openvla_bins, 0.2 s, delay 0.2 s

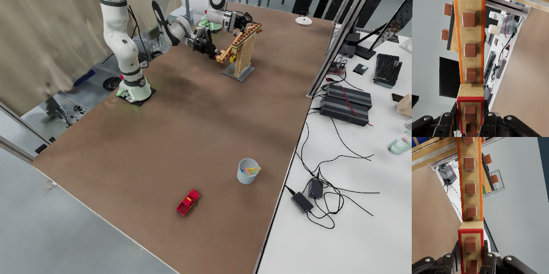R 82 -486 1110, 76 56 -33, -18 -30 -94, 32. L 343 -778 1305, 95 31 -10, -16 73 67, 32. Camera 850, -1 -58 -82

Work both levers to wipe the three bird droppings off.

129 129 131 136 134 125 1 128 127 127 132 131 126 1
